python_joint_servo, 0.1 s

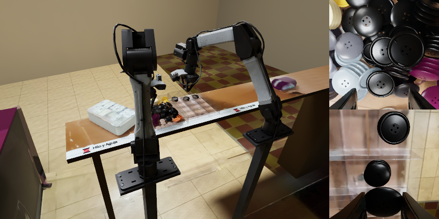R joints 24 124 104 -64 -3 -66, 401 -87 79, 8 9 -99, 100 1 8, 35. L joints -16 105 75 -53 9 64, 342 152 74, 9 -18 -98, -98 -18 -5, 49. Camera -449 403 578, 77 -33 -55, -39 -92 0
right.servo_j([0.420, 2.160, 1.813, -1.120, -0.047, -1.160])
right.gripper.move(0.035)
left.servo_j([-0.273, 1.831, 1.310, -0.917, 0.154, 1.110])
left.gripper.move(0.049)

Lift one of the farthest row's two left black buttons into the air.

right.servo_j([0.441, 2.217, 1.874, -1.158, 0.000, -1.125])
right.gripper.move(0.028)
left.servo_j([-0.310, 1.901, 1.368, -0.956, 0.050, 1.143])
left.gripper.move(0.050)
